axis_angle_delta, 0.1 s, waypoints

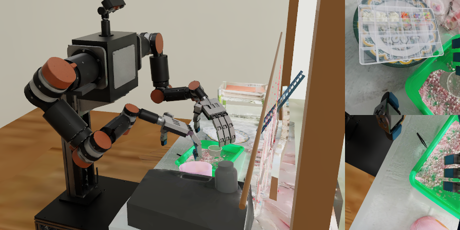R 363 -68 81, -30 -10 -95, -95 14 29, 120, tips -101 -41 148, -150 -183 138, -121 -200 135, -92 -216 134. L 461 187 69, -12 21 -97, 96 -24 -17, 145, tips -104 36 147, -160 209 124, -127 221 126, -95 235 127. Camera 942 -1679 868, -32 88 -34, 94 34 0

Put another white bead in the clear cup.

right position: -0.6 -0.8 -1.5; rotation: 0.18 0.69 -0.70 2.8; gripper: 12.1
left position: -0.1 0.0 -0.1; rotation: 0.87 0.41 -0.28 0.2; gripper: 14.4; thumb: -0.1 0.0 0.0; index: 0.0 0.0 0.0; ring: 0.0 0.0 0.0
